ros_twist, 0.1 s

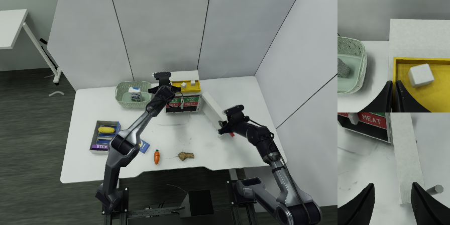R 279 -236 230, 62 25 -74, 37 -93 -1, 41. L 488 32 232, 68 0 -73, -1 -100 -1, 3. Camera -99 32 1038, 48 -1 -88, -7 -100 -2

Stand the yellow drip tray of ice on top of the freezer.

right_twist: {linear: {x: 0.000, y: 0.000, z: 0.000}, angular: {x: 0.00, y: 0.00, z: 0.00}}
right_gripper: {position: 0.040}
left_twist: {linear: {x: 0.007, y: 0.002, z: -0.031}, angular: {x: 0.00, y: 0.00, z: 0.00}}
left_gripper: {position: 0.000}
